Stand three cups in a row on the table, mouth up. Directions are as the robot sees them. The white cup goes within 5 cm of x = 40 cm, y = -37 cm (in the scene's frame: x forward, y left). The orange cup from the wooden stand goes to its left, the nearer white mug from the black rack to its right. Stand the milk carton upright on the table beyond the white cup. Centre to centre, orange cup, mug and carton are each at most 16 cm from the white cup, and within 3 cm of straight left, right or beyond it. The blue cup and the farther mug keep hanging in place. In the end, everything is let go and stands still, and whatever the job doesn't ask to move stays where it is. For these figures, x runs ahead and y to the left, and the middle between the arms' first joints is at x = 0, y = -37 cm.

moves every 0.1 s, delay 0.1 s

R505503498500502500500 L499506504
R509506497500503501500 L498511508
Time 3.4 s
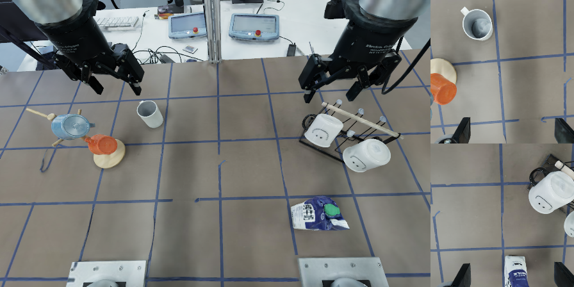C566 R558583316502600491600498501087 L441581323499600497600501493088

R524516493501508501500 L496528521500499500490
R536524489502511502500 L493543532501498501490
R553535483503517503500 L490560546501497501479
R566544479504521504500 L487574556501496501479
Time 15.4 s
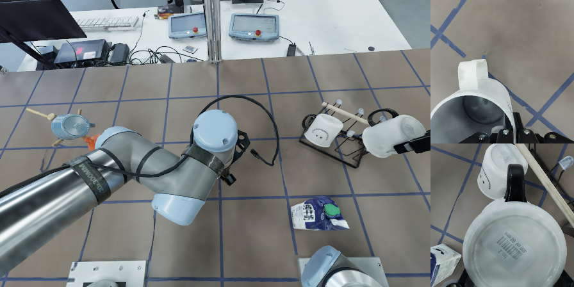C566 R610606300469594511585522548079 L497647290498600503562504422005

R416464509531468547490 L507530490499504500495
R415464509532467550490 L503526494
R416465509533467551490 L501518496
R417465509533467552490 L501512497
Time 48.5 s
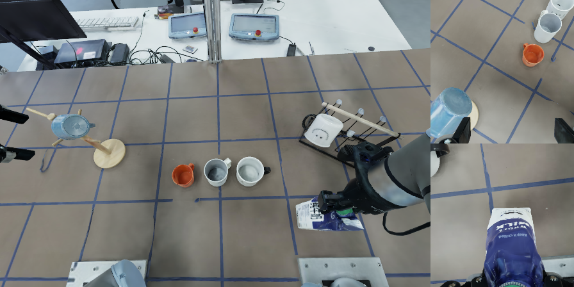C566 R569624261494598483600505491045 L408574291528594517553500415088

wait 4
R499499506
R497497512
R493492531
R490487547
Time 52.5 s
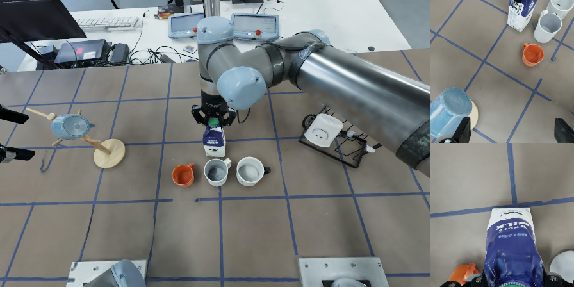C566 R493635328494598483600505491045 L408574291528594517553500415088

hold
hold
hold
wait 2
R500499500500500500540
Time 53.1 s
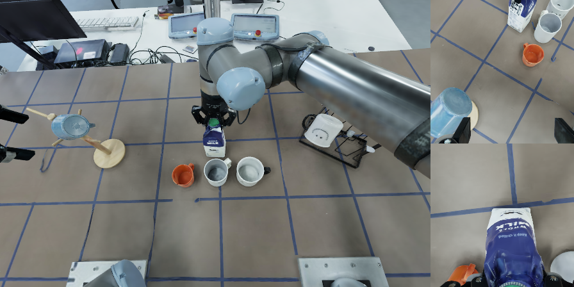C566 R493635328494598483600505491045 L408574291528594517553500415088

R500499500500500500540
R500499500500500500540
R500499500500500500540
R500493501500500500540
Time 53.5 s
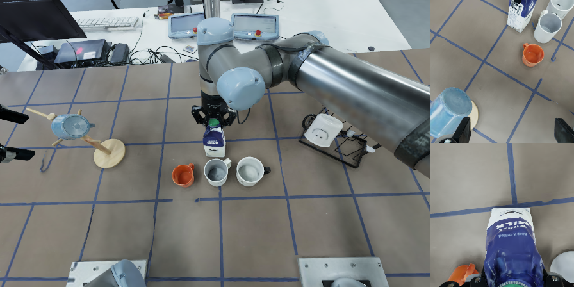C566 R493635328494598483600505491061 L408574291528594517553500415088

R501488502500500500526
R502472505500500500512
R503457507
R505440510
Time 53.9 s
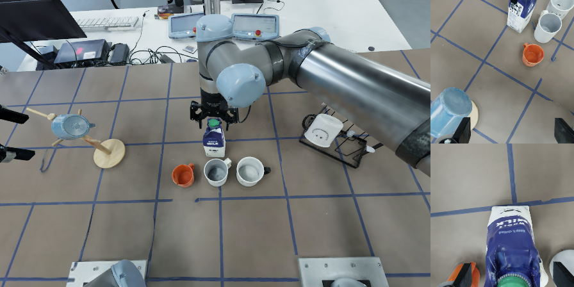C566 R493632328494598483600505492086 L408574291528594517553500415088

R507428512
R519428510
R531431508
R547439504
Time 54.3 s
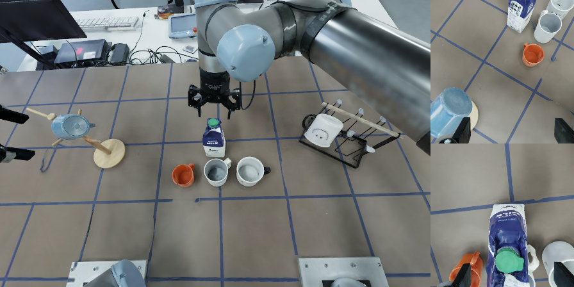C566 R495616331494598483600505491086 L408574291528594517553500415088

R559447501
R560456500
R558463499
R546473498
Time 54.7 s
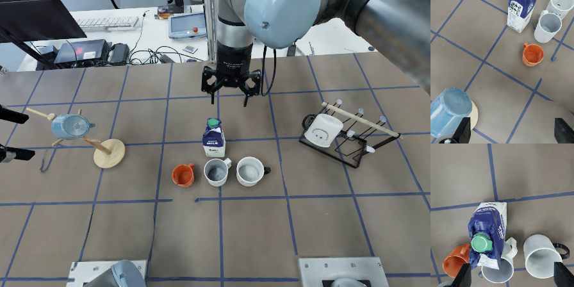C566 R508603332494598483600505491086 L408574291528594517553500415088

R536480498
R523487498
R514492499
R508496499
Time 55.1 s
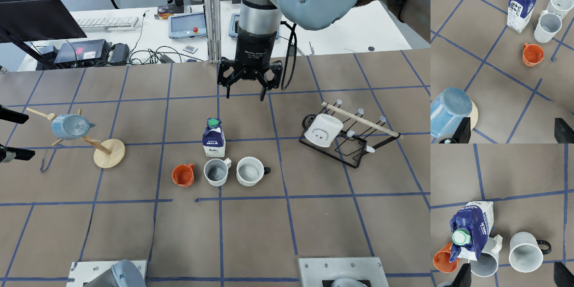C566 R516599331494598483600505491086 L408574291528594517553500415088

R505498500
R503499500
R502499500
hold
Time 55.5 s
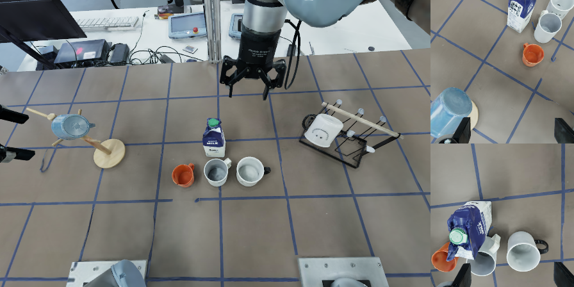C566 R517598331494598483600505491086 L408574291528594517553500415088

hold
hold
hold
hold
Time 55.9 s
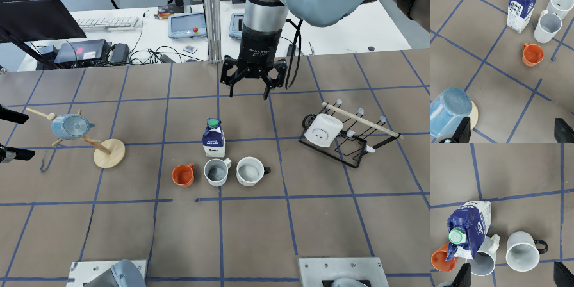C566 R517598331494598483600505491086 L408574291528594517553500415088

hold
hold
hold
hold
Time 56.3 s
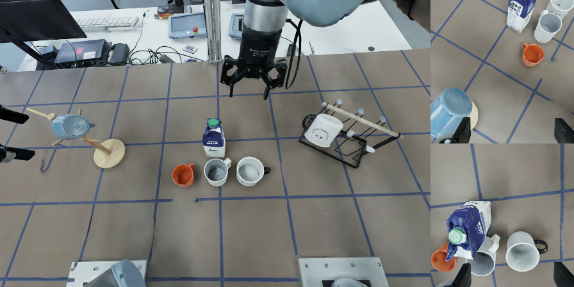C566 R517598331494598483600505491086 L408574291528594517553500415088

hold
hold
hold
hold
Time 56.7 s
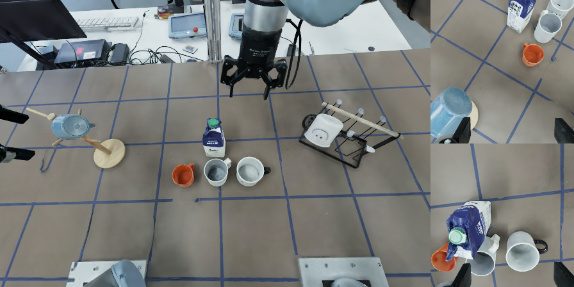C566 R517598331494598483600505491086 L408574291528594517553500415088

done
